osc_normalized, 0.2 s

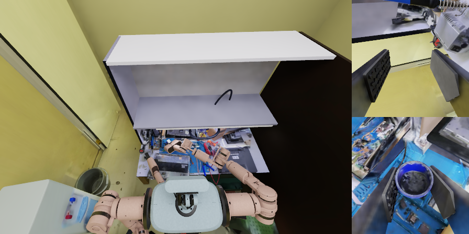R 559 120 49, 57 42 -71, 58 -81 -1, 35. L 389 283 156, 82 49 -28, -29 -5 -96, 50. Camera -66 37 1241, 63 -1 -78, -3 -100 -1

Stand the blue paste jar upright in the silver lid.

[-0.002, 0.000, 0.003, 0.000, 0.000, 0.000, 0.25, 0.000, 0.000, 0.000, 0.000, 0.000, 0.000, -0.21]
